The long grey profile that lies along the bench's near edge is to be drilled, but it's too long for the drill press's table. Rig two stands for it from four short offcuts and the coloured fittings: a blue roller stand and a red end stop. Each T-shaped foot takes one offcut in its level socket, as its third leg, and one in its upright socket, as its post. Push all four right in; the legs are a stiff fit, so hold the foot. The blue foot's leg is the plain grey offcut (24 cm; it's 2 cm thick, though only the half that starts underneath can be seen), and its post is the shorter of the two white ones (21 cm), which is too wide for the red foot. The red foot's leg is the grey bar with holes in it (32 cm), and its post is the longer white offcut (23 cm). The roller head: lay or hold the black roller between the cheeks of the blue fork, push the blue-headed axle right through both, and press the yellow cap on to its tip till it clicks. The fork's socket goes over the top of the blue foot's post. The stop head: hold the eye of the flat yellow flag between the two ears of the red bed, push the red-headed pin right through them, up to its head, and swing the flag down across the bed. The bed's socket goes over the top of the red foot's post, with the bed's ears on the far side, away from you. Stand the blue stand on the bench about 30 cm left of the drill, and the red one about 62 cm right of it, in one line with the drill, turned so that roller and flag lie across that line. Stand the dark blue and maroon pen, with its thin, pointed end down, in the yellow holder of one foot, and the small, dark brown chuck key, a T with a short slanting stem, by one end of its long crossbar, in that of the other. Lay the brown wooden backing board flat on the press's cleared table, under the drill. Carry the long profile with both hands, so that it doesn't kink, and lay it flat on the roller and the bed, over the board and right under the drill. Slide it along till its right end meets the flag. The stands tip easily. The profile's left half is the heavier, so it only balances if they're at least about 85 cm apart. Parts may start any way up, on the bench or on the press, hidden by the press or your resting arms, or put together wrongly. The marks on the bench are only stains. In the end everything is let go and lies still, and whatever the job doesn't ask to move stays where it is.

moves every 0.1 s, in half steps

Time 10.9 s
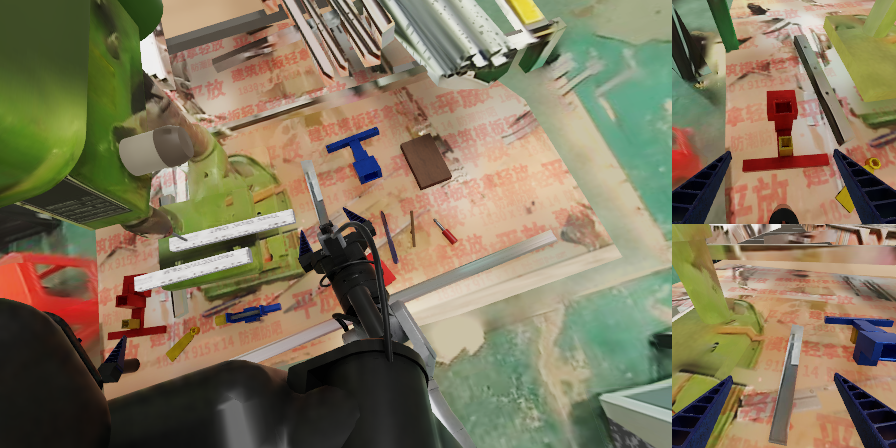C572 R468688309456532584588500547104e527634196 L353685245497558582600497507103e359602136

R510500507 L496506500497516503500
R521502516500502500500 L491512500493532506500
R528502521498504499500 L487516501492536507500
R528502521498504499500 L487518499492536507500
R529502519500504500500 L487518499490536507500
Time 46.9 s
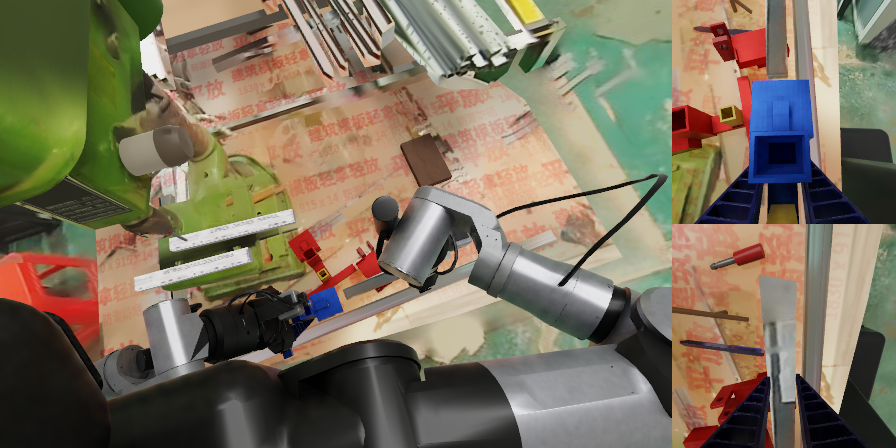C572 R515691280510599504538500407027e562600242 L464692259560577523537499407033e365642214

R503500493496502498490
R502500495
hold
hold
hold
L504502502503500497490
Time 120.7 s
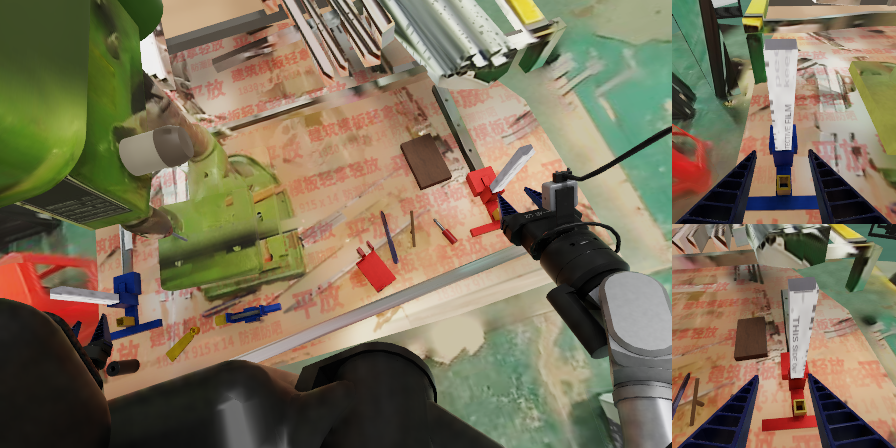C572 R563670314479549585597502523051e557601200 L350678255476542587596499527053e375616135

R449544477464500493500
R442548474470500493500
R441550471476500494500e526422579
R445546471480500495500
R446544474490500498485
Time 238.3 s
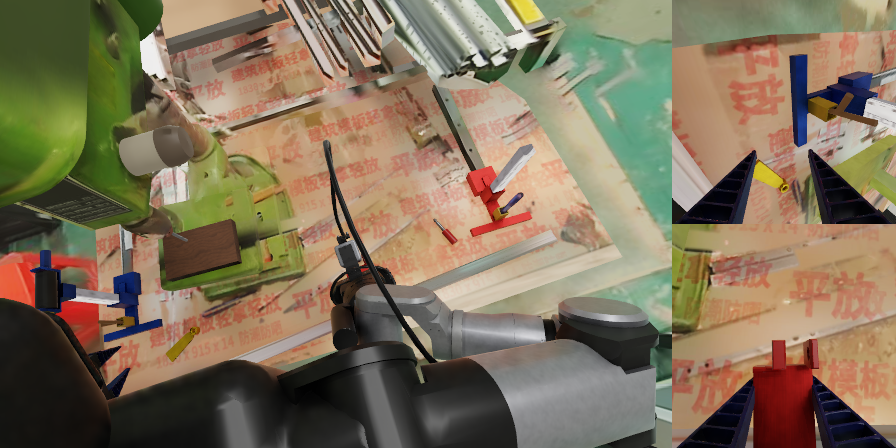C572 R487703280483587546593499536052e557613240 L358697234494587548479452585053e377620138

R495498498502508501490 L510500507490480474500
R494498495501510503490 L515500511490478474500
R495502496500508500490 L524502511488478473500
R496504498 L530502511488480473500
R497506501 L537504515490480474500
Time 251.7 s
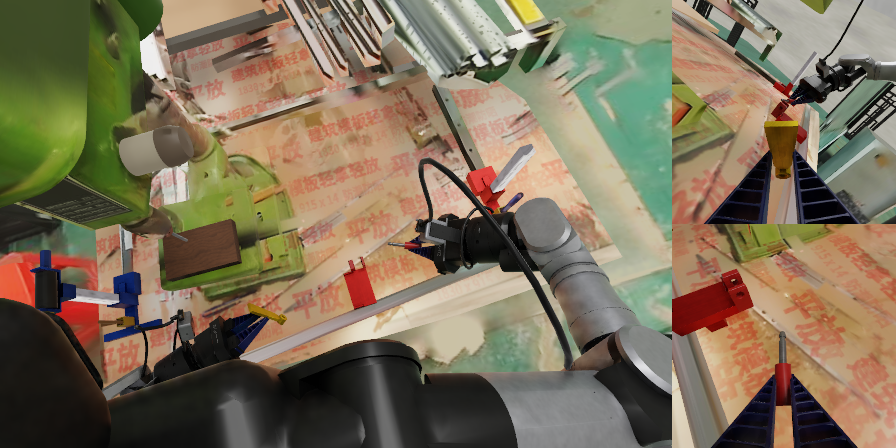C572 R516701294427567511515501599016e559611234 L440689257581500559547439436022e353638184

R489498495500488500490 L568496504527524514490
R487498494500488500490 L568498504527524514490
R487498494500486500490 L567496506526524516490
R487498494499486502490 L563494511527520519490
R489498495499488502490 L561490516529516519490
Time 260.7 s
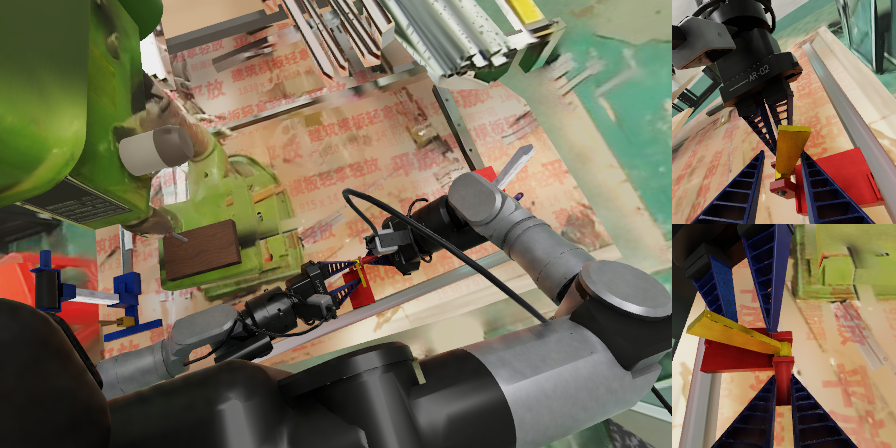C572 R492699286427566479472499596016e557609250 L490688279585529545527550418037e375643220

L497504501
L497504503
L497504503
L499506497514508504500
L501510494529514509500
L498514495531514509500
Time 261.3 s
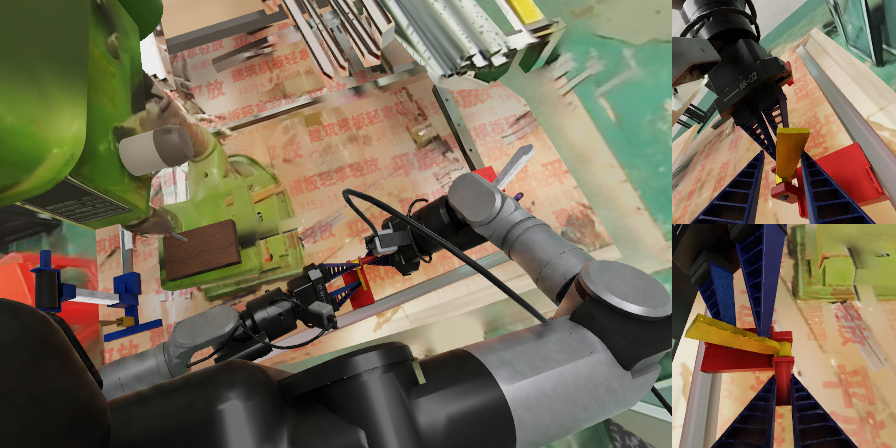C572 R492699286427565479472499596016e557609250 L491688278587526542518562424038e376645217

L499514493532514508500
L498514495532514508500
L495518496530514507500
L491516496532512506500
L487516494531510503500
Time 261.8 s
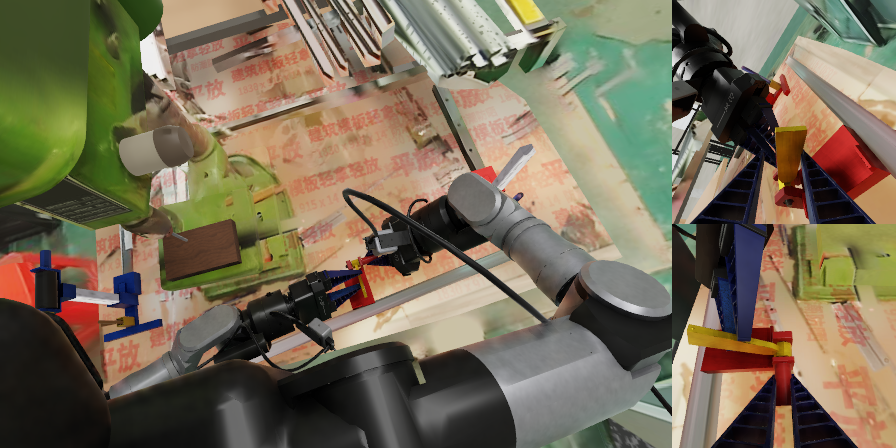C572 R492699286427565479472499596016e557609250 L491690275592518535504584446038e381648209

L476510494517506501500
L469504497
L469500495
L478498495
L483500494
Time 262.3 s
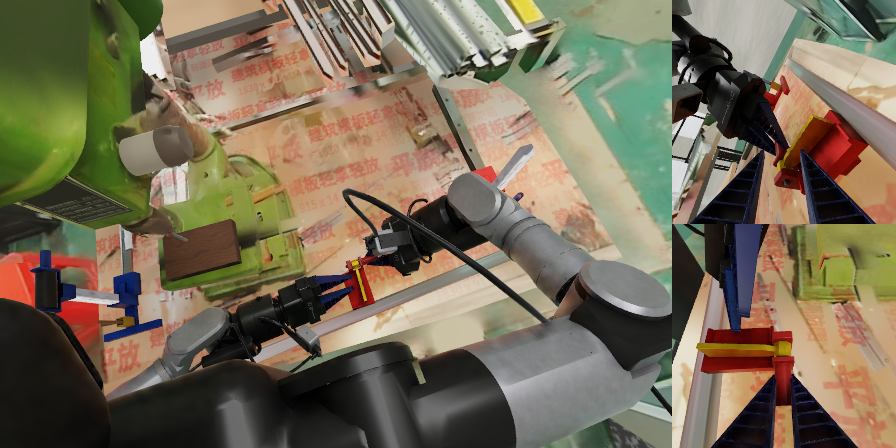C572 R492699286427565479472499596016e557609250 L486691273592517534503587451038e379649205

L484498497
L486500498
L487500499
L488500497
L487500499
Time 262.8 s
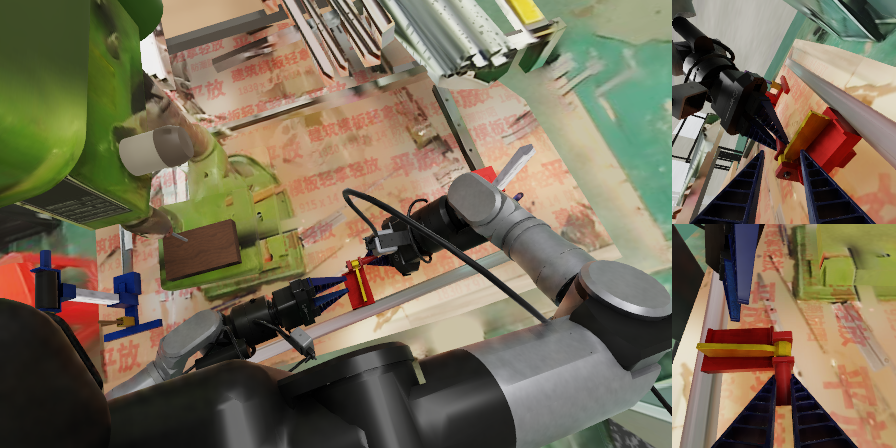C572 R492699286427565479472499596016e557609250 L483690272592516534503587451038e376648204

L489502500
L493502501
L496502500
L496502500
L496502500e492496507
L497502503e492496507
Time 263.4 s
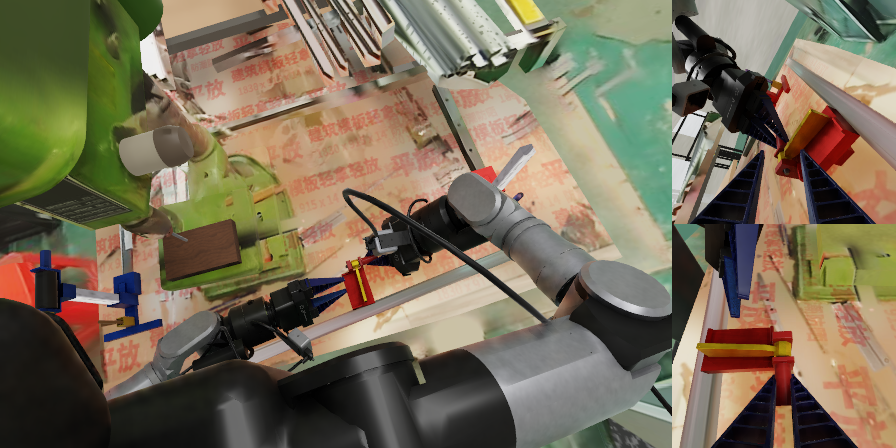C572 R492699286427565479472499596016e557609250 L482690272592516535504587450038e375648204

L497504501
L497504501
L497504503
L497504503
L497502503
L497502503
L497502503
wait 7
L472502490487500494520
L444502477477502488520
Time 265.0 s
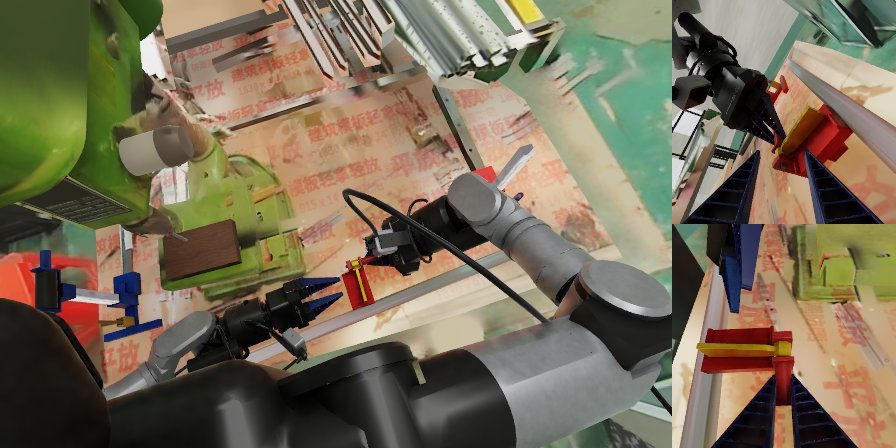C572 R492699286427565479472499596016e557609250 L478690270593516533505583445051e372647203

L449504482481502489511
L452502481479500488500
L441502476473500486500
L445506480479500488500
L451504478482500492500
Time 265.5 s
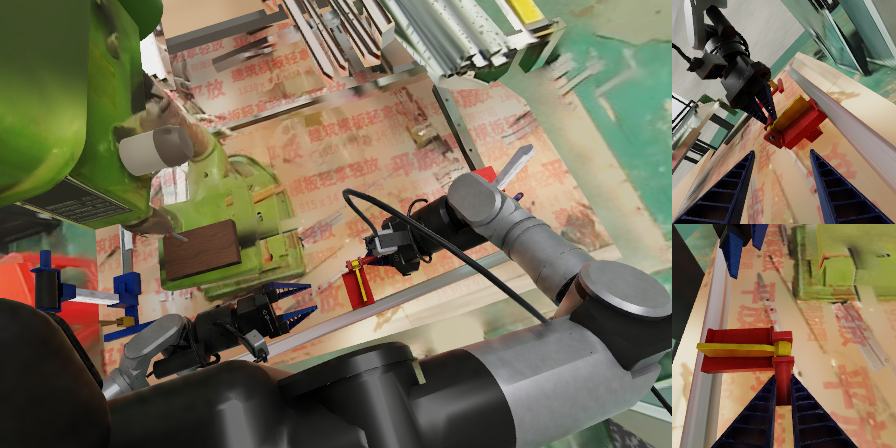C572 R492699286427565479472499596016e557609250 L464691265595512529513570430057e363644200

L440506473478500495500
L432506470476500496500
L437502470478500501500
L439502466480498506500
L441500465481498507500
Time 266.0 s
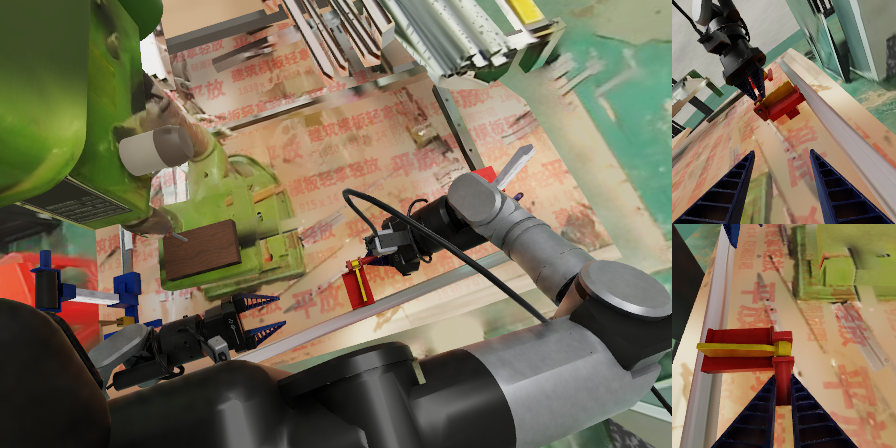C572 R492699286427565479472499596016e557609250 L447692258594519528514555417057e350636195

L465500476489500504500
L465502476490498508500
L450502469485496515500
L438504463483498519500
L465498476491500509500
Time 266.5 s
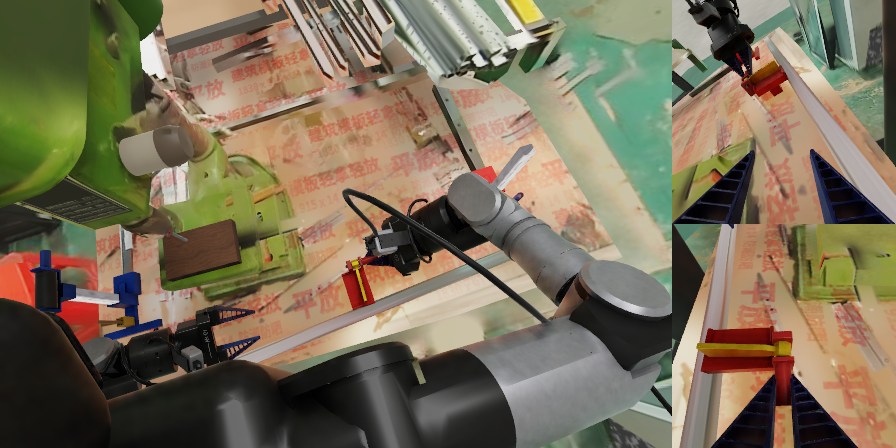C572 R492699286427565479472499596016e557609250 L434693251591533527510545411057e338624192

L466500478491500509500
L450502469485498515500
L437504465485498519500
L465498476491500509500
L465500476490500508500
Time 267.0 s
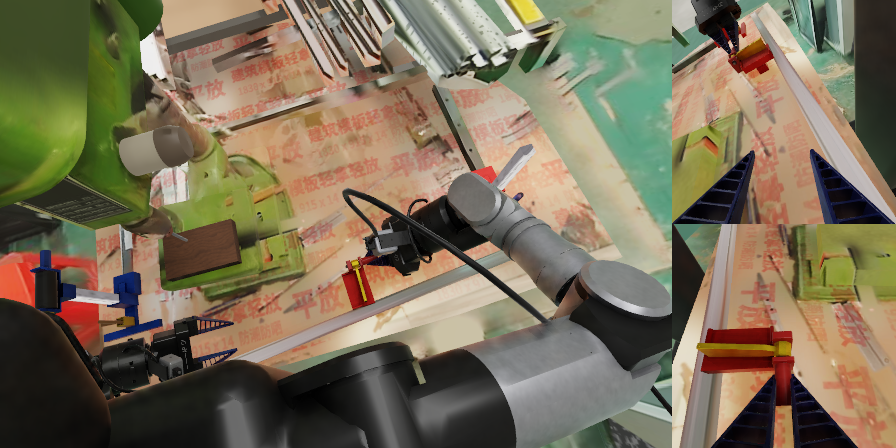C572 R492699286427565479472499596016e557609250 L422694245586546524507536407057e331613191

L450502469485498515500
L437504465485496519500
L466500478491498511500
L465502476491498509500
L449504468487494514500
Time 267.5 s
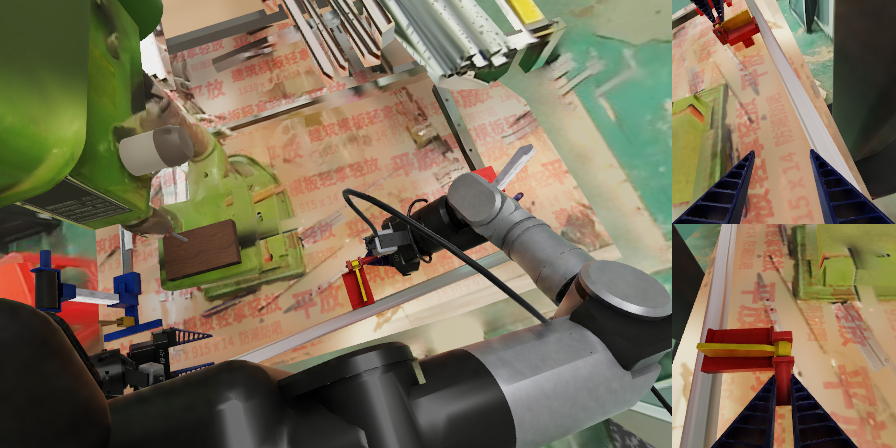C572 R492699286427565479472499596016e557609250 L409695238578559521506526404057e326601191

L437508461484492517500
L467500476491496509500
L465502476491494509500
L451504467487490514500
L439508460486488518500
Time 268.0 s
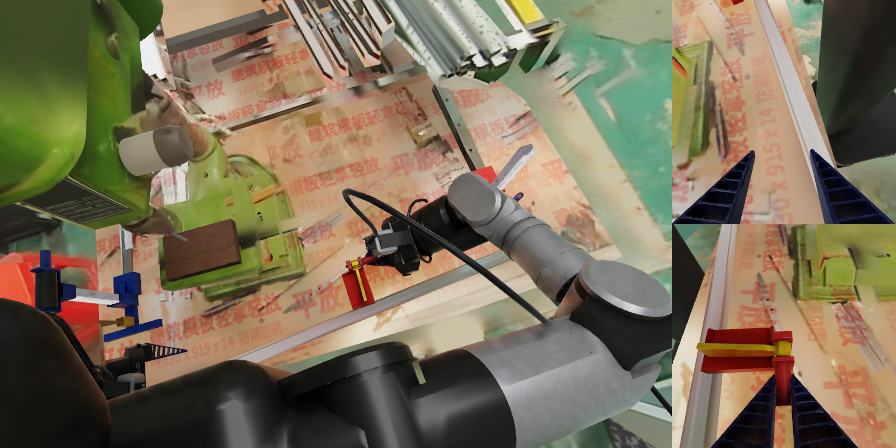C572 R492699286427565479472499596016e557609250 L396696230568571520512516402057e324589189

L466502474491494509500
L466504474492492507500
L451506467490488513500
L439508455486484516500
L468502475492492507500
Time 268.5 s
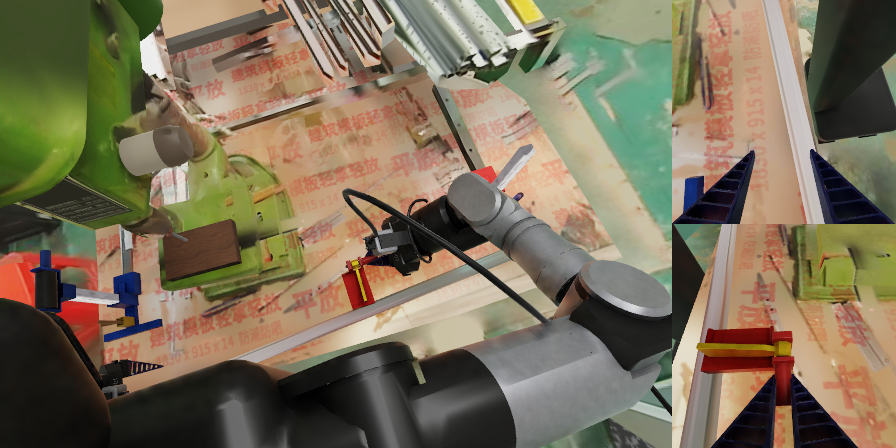C572 R492699286427565479472499596016e557609250 L383698222558579519520509402057e324581186

L466504474491490509500
L449506466490486513500
L446508460487486514500
L466506474491492509500
L474502480495494506500
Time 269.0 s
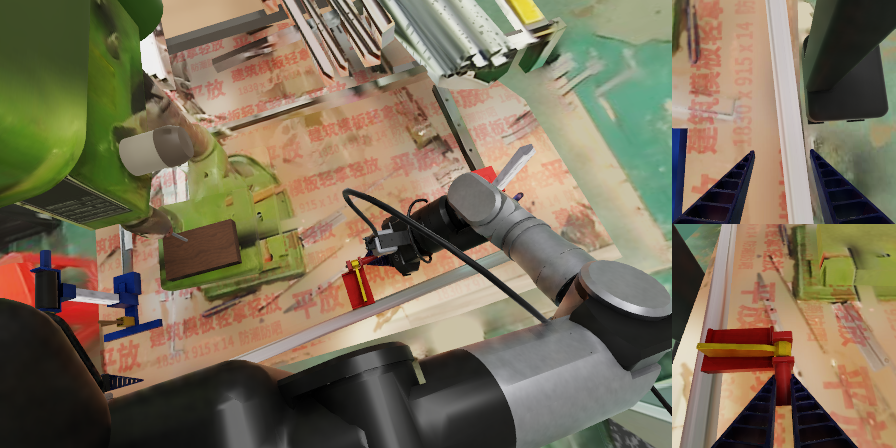C572 R492699286427565479472499596016e557609250 L373699215548586518529504404057e324575184

L472502479494492508500
L472504479494492508500
L480502487496496505500
L483502488496496505500e503496484
L483502488496496505500e503498484
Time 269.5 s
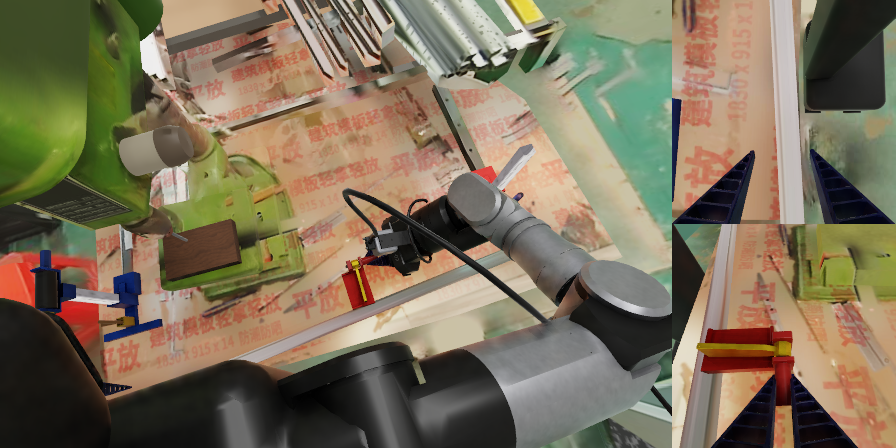C572 R492699286427565479472499596016e557609250 L367700211542589517534502406057e325573183

L488502488
L492502490497498501500
L489504491497496503500
L490502489
L491502491498498504500
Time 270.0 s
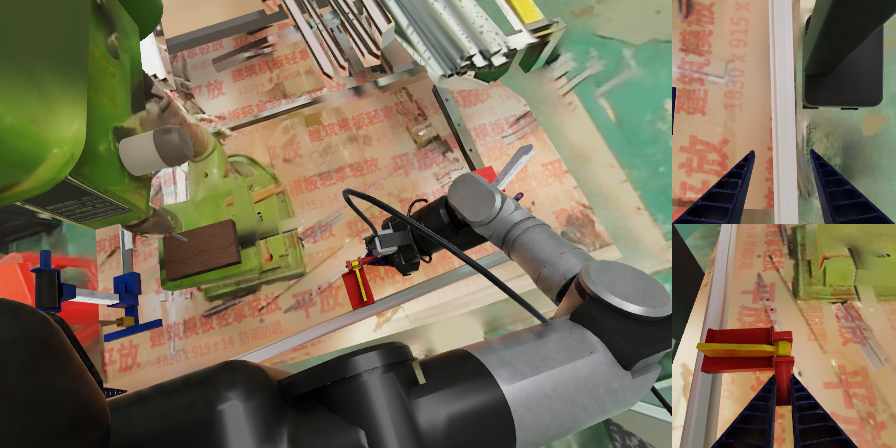C572 R492699286427565479472499596016e557609250 L364700209540590516536500407057e325572182

L492502494
L497500497
hold
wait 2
R500500500500500500531
R500500500500500500530
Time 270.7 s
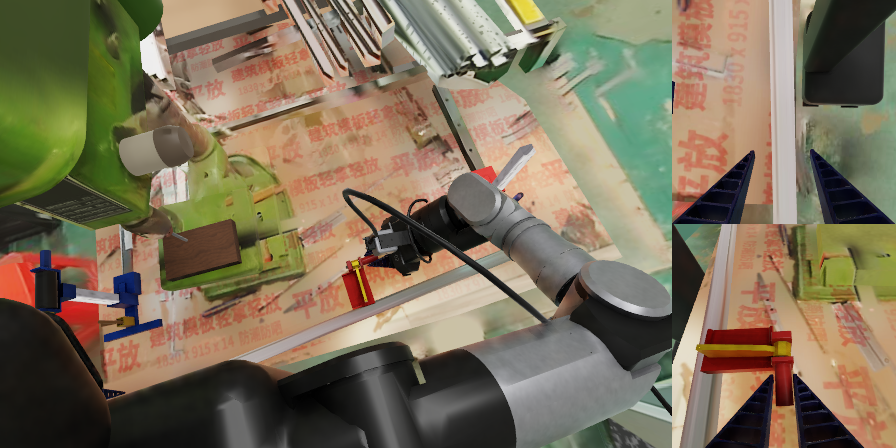C572 R492699286427565479472499596022e557609250 L364700209539591516537501407057e325572181

R500500500500500500523
R500500500500500500505
hold
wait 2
R525478507
R551456514
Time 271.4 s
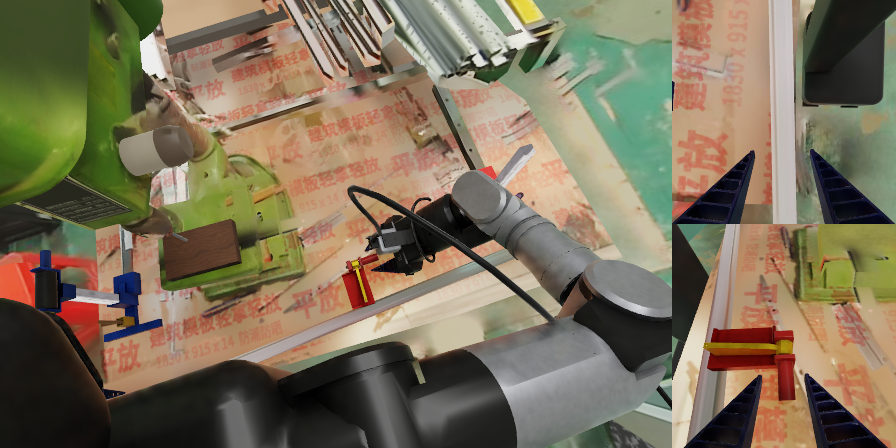C572 R495696286427565478471500596045e557607250 L364700209539591516537500407057e325572181

R540460524495512498540
R514476524487524499540
R491492520485530500540
R478502519483532499525
R471504516484532502512
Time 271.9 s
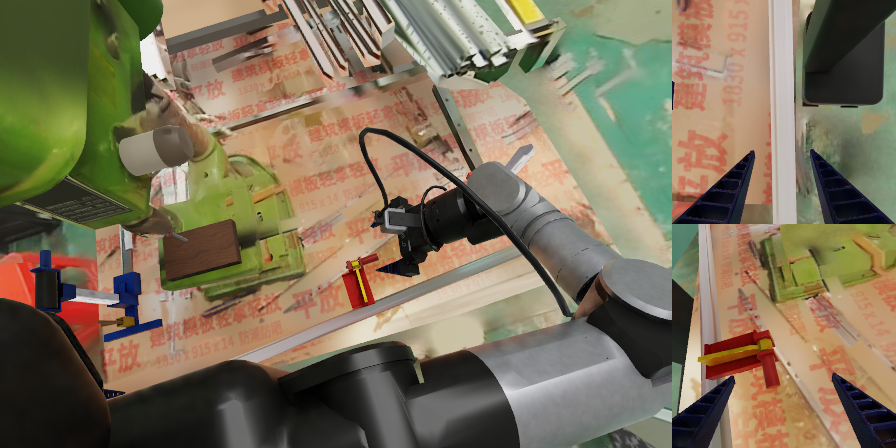C572 R495692292424564488495512599101e559604249 L364700209539591516537500407057e325572181

R469506515484534502500
R470506513482534501500
R470506513482532501500
R470506513482532501500
R470506513482532501500
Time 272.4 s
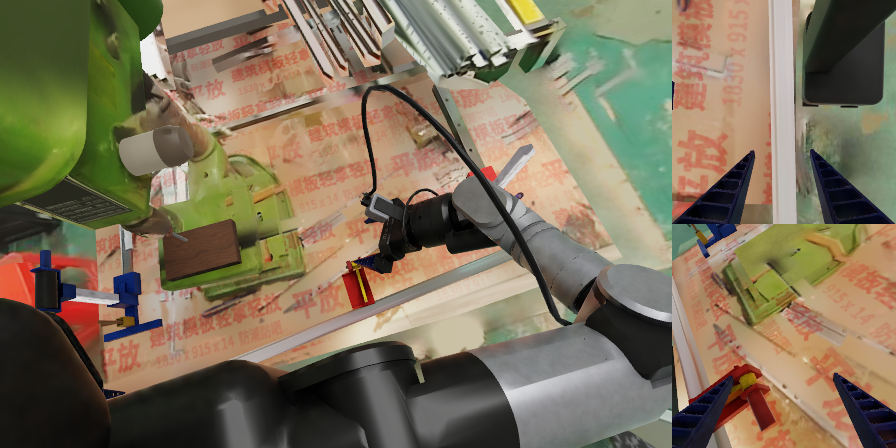C572 R488694296422563503526529592102e559604248 L364700209539591516537500407057e325572181

R471506511482532501500
R472506514482532501500
R472504514484532502500
R471504516485532500500
R470506513483532499500
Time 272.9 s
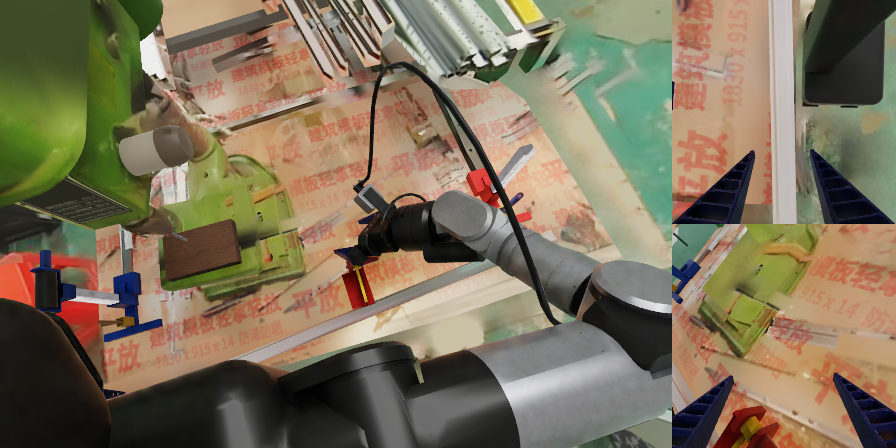C572 R480696301425564517553543573102e559603249 L364700209539591516537500407057e325572181

R470506513483530499500
R470506513482530501500
R469504515484532502500
R470506513485532500500
R470506513483530499500
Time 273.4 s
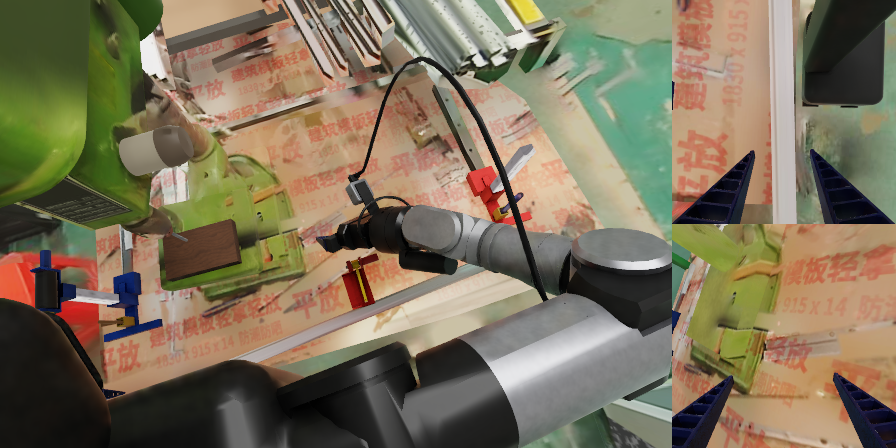C572 R473698305432568528572553545102e556600258 L364700209539591516537500407057e325572181

R470504513483530499500
R470504513485530500500
R473506512483530499500
R475506513481532498500
R474500508485532495500
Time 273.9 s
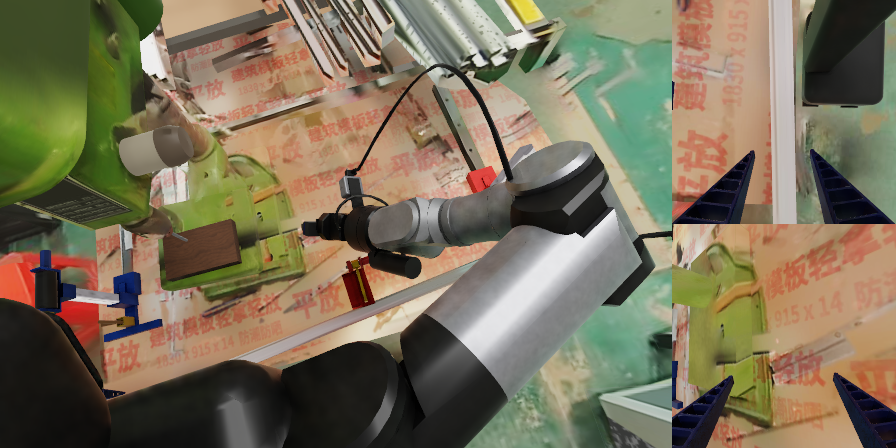C572 R466699309442573536581558512102e545591277 L364700209539591516537500407057e325572181

R475496502485530495500
R479490493484530493500e473490525
R483484488484530491500e479492517
R479474478485530489500
R483470475487530485500
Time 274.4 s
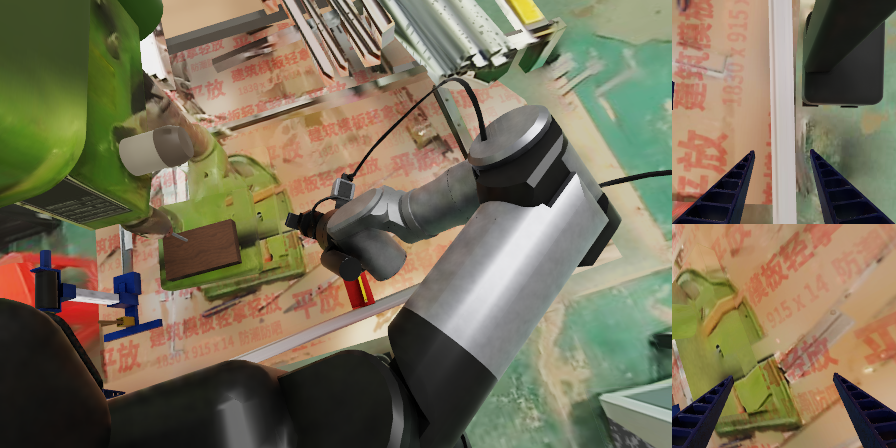C572 R462696306462583540584549478102e537587285 L364700209539591516537500407057e325572181

R489468466485528485500
R494470464488528484500e482508512
R499476462490528483500e483526508
R500480456489530484500
R507486459492530483500
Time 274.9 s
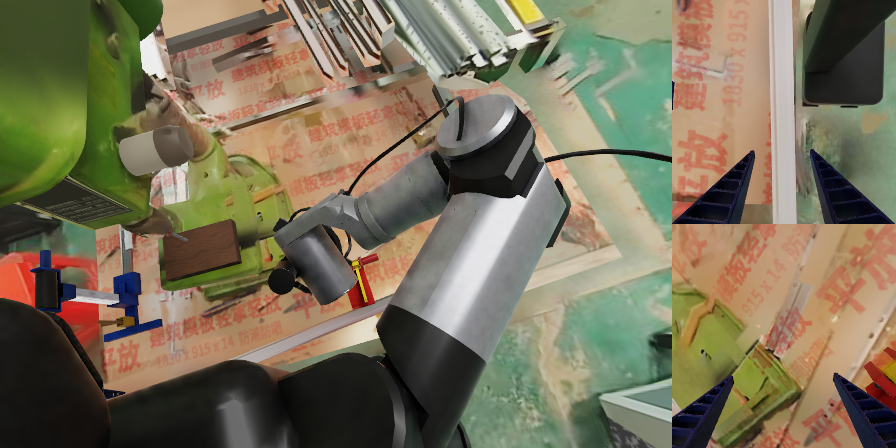C572 R464691296488592537581531450102e528590290 L364700209539591516537500407057e325572181

R511492461494530484500
R516500459495530482500
R519502458496530480500
R521504457497530481500e454546504
R522506460497532481500e456546500
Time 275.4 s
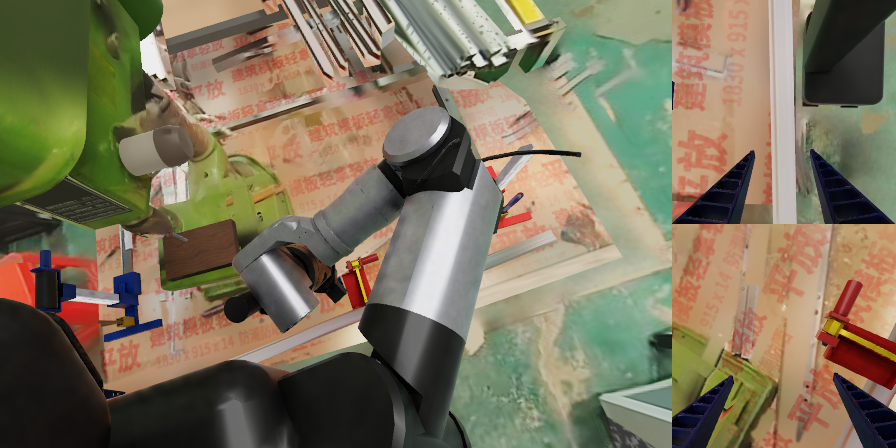C572 R470691284515593533567515427102e515598293 L364700209539591516537500407057e325572181

R525510454496532480500
R522508460497532481500
R513504475498518490500
R511504481500516491500e469494506
R518504475499522488500e459492508
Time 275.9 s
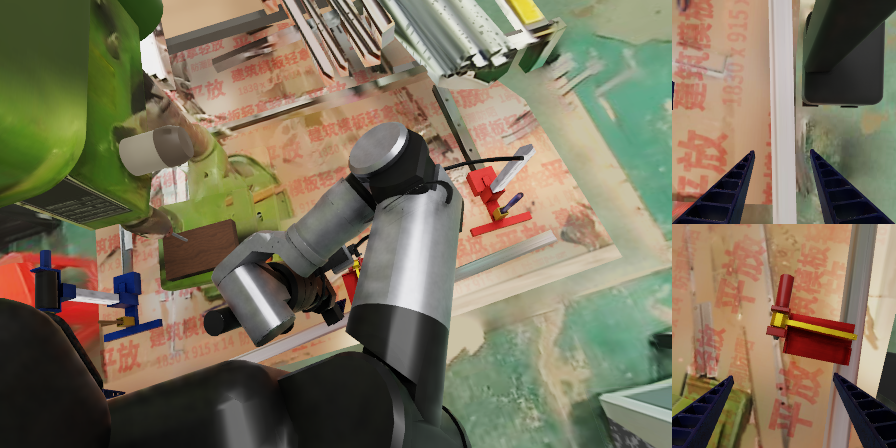C572 R474693276532591525551506414102e506604293 L364700209539591516537500407057e325572181

R514504478499518488500
R508502488499510493500
R507502490500508496500e475486506
R508502488501510494500e471482507
R509502491499508493500
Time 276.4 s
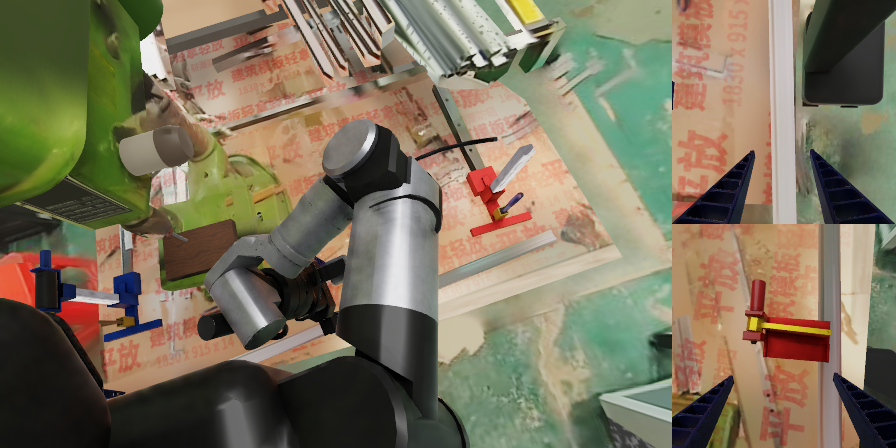C572 R477693271541589520541502409102e499603294 L364700209539591516537500407057e325572181

R508502488498510495500
R508502488500510496500
R506502487501510494500e477492503
R505502489500508496500e476486505
hold
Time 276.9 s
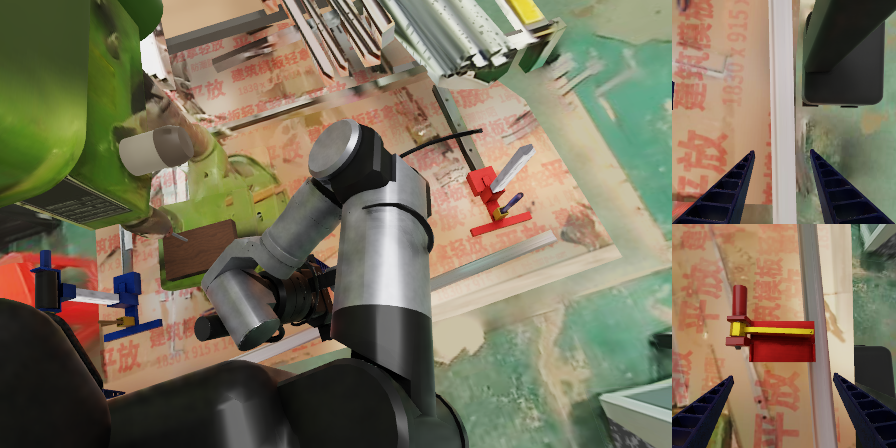C572 R479694268547587516533499406102e495602294 L364700209539591516537500407057e325572181

hold
hold
hold
R511518505498504499500
R522536510498506499500
R526538510
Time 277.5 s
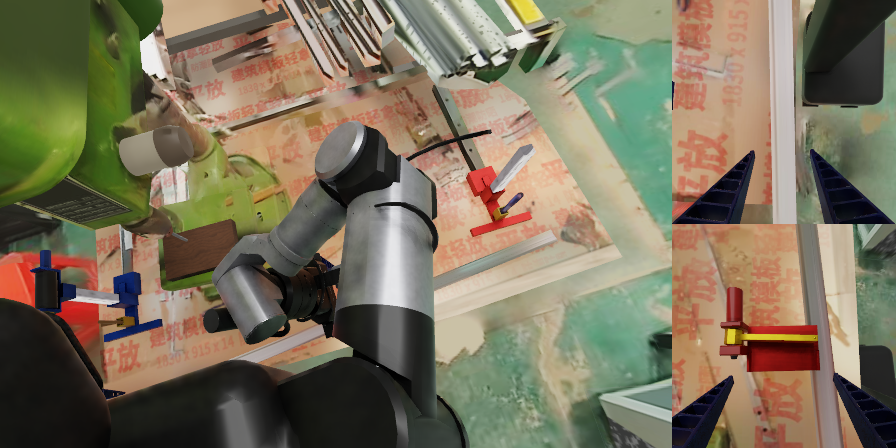C572 R481699269547587514531499405102e497603294 L364700209539591516537500407057e325572181

R522534505
R520532505
R520530505e525528487
R512518503501502498460e520522489
R504506500501502498460
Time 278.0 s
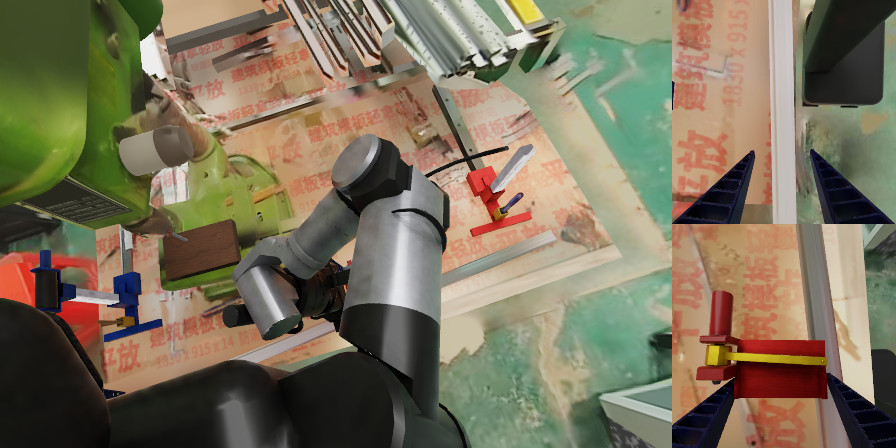C572 R486705270548586514530498405085e502608292 L364700209539591516537500407057e325572181

R497500501502500501460
R500500500500500500460
R500500500500500500460
R500500500500500500460
R508468506
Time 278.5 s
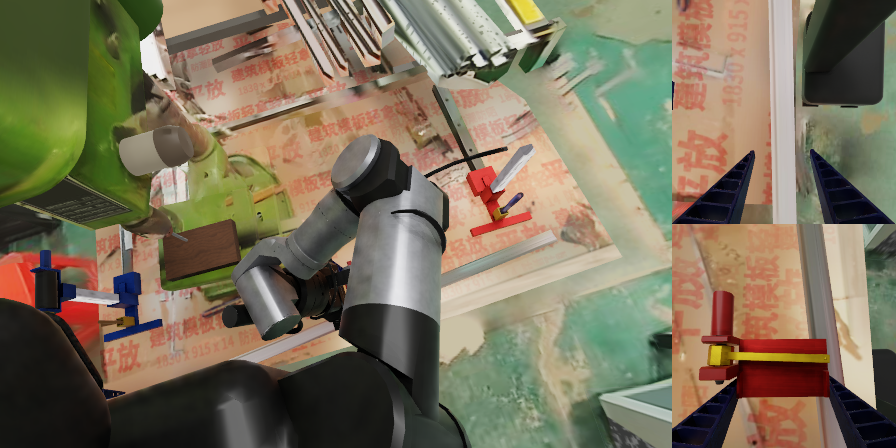C572 R486704270548586514530498405082e503607292 L364700209539591516537500407057e325572181

R519436511
R534440526
R545458531
R553464533
R533476519
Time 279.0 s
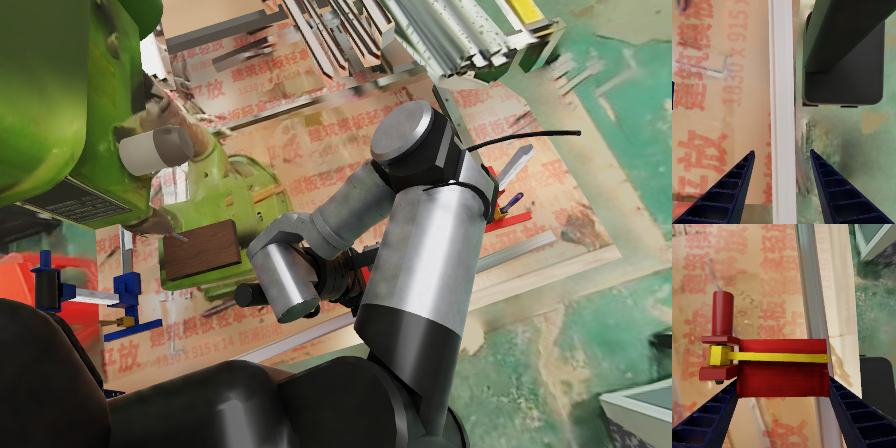C572 R496692277548586514530499405082e515595294 L364700209539591516537500407057e325572181

R532476521e549478489
R544468529e565468483
R555464534
R532478521
R544466529502502501490
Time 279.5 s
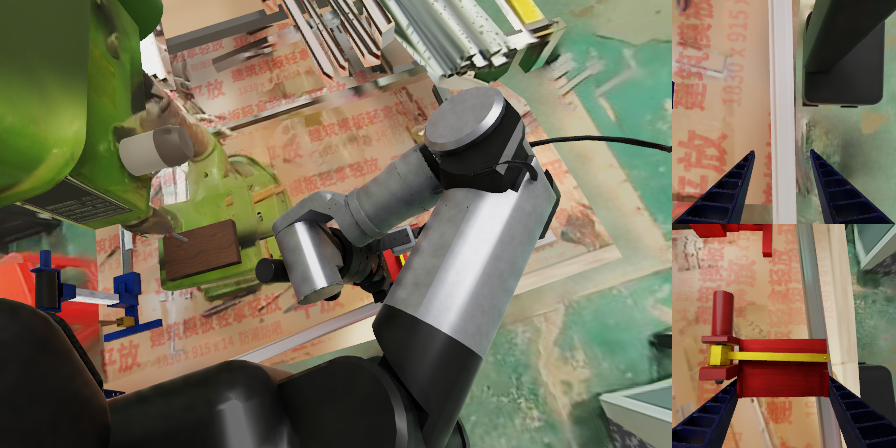C572 R506686282549586514530498405082e527588291 L364700209539591516537500407057e325572181

R570450540
R586438547
R581438543
R581438543e575440420
R581436543e564446415
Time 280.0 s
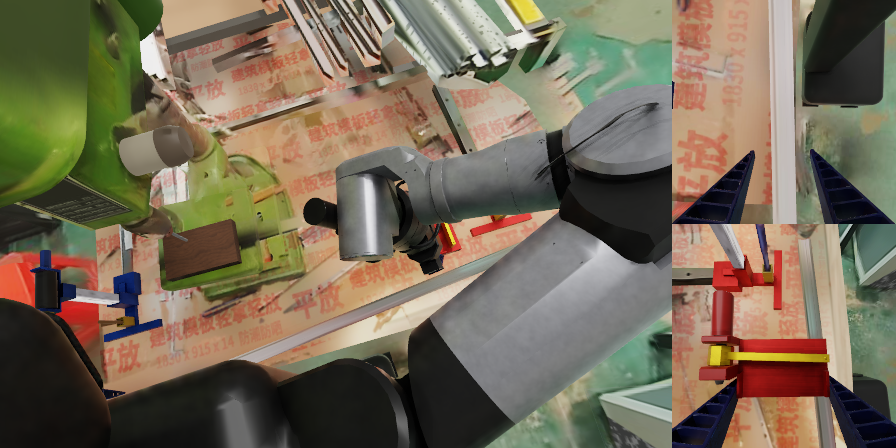C572 R528670293548587513531498405082e548569273 L364700209539591516537500407057e325572181

R585436540
R586436543
R583434544
R582430546
R582430546
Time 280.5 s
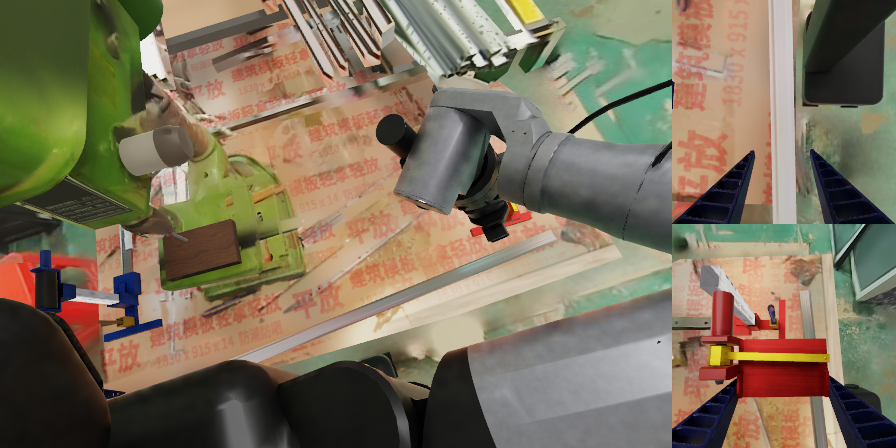C572 R548656302548587513531497405082e557558255 L364700209539591516537500407057e325572181

R583428544504504500490
R583428544
R583426544
R549454527
R517482510
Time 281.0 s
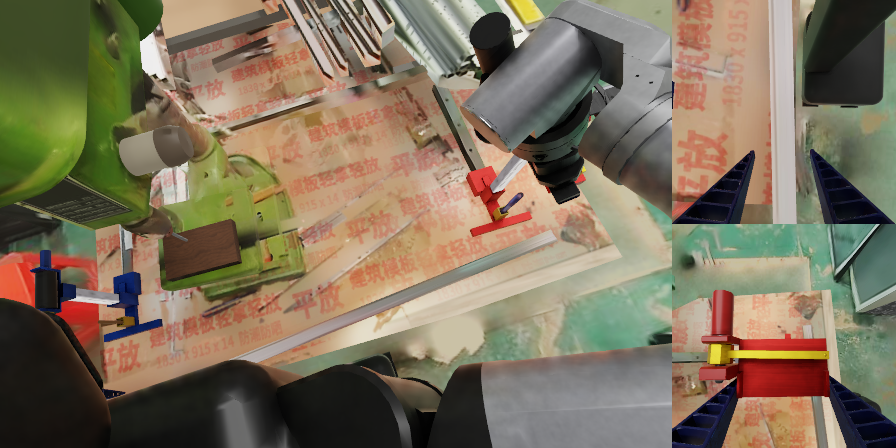C572 R567640311548587513529499404082e559555246 L364700209539591516537500407057e325572181

hold
R501496503
R501496503
R501496503
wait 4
R495506522
R489510539
R486510540501500503490
R495506522
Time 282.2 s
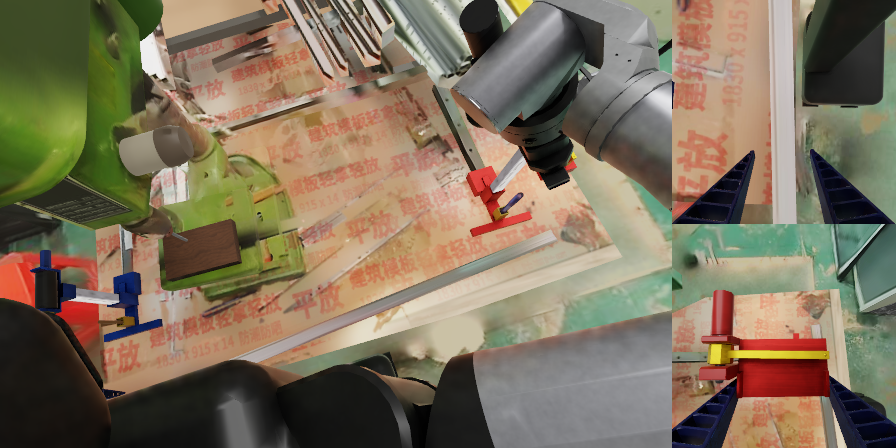C572 R565641318548587514529499404082e558557252 L364700209539591516537500407057e325572181

R494506519
R493506521
R493506521
R493506516
R493504515
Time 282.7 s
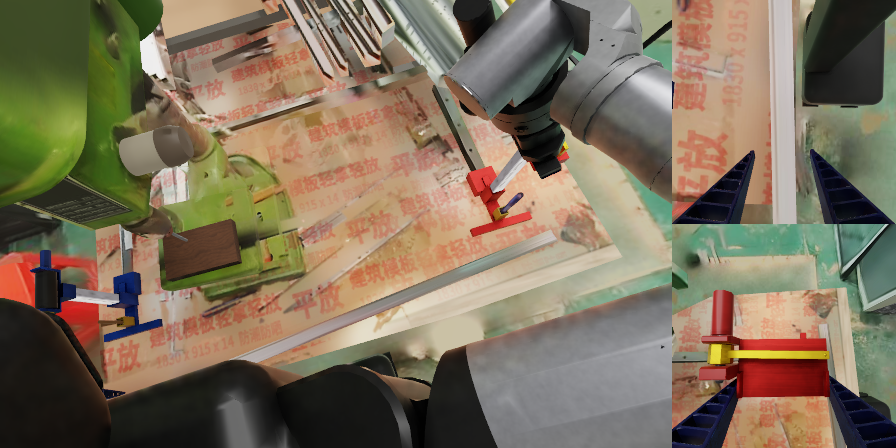C572 R564642322548587514529500404082e556558257 L364700209539591516537500407057e325572181

R494504513
R494504513
R494504513
R497502507
hold
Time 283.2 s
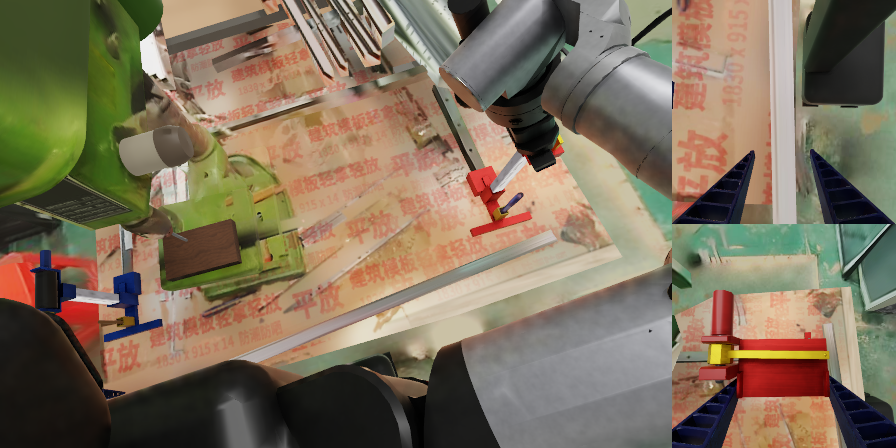C572 R563643325547587514529500404082e555559259 L364700209539591516537500407057e325572181

hold
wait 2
R500508500
R500512500
R500512500
R503514499
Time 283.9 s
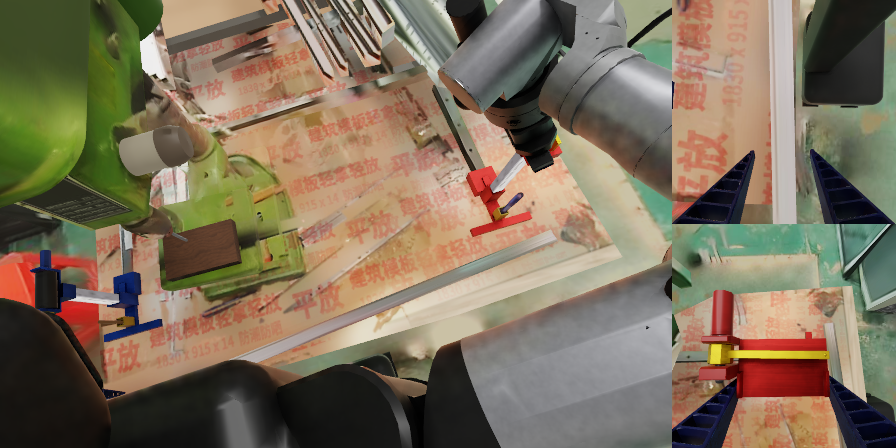C572 R563644325547587514529500404082e555559260 L364700209539591516537500407057e325572181

R501518498
R500500500500500500490
R500500500
hold
hold
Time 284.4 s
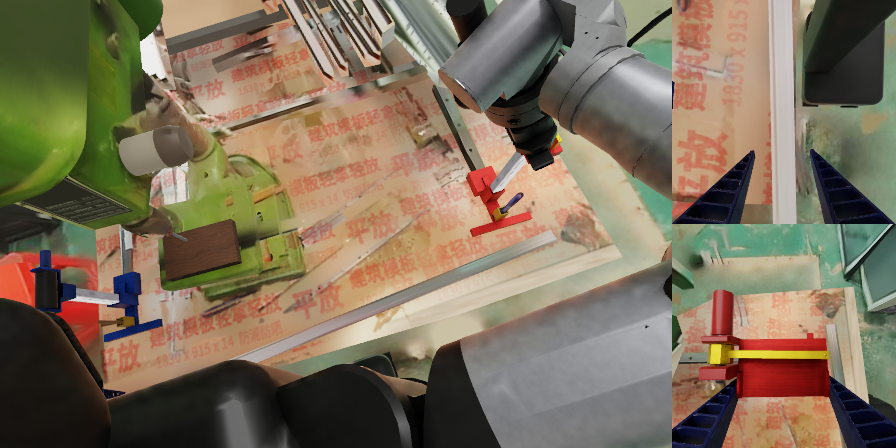C572 R563644326548587515529501404082e555559260 L364700209539591516537500407057e325572181

R501494498
R501488498
R500490500
R499496502
hold
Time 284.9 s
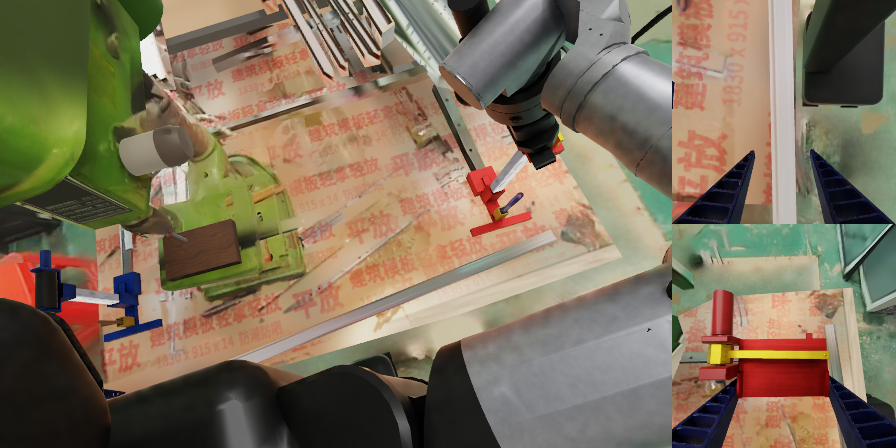C572 R563643326548587515529500404082e555559260 L364700209539591516537500407057e325572181

hold
R497504497
R496508494
R497510492498498499490
R501506494
R502502496
